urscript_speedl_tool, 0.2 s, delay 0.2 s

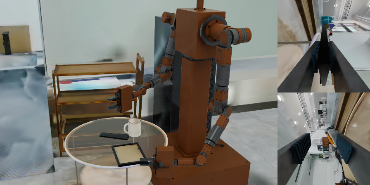R -170 717 1774, -69 0 -72, 0 100 0, 48. L 18 891 1412, -100 1 4, -1 -100 1, 14. Camera 921, 0 34 94, 100 0 0

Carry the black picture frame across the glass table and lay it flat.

speedl(in_tool([0.000, 0.000, 0.000, 0.00, 0.00, 0.00]), a=5) # right
rq_move(115) # right
speedl(in_tool([-0.003, -0.035, -0.002, -0.04, -0.02, 0.00]), a=5) # left
rq_move(147) # left
